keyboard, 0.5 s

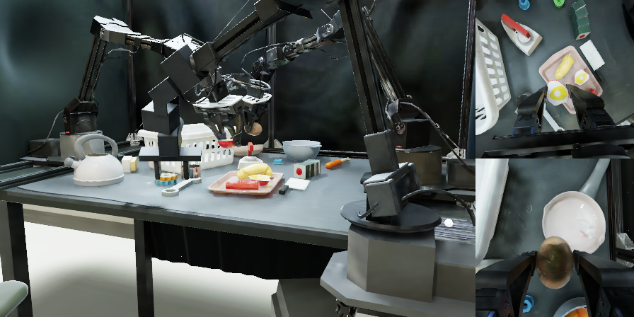R 45 146 1408, -22 94 25, 46 -12 88, 40. L -19 143 1075, 36 90 27, 67 -5 -74, 37. Camera 248, 0 17 98, 100 1 0

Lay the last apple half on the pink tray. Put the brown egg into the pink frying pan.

R> a19 f29 w47 k1 e4 l2 x40 L> d16 f40 s50 i1 j3 x37
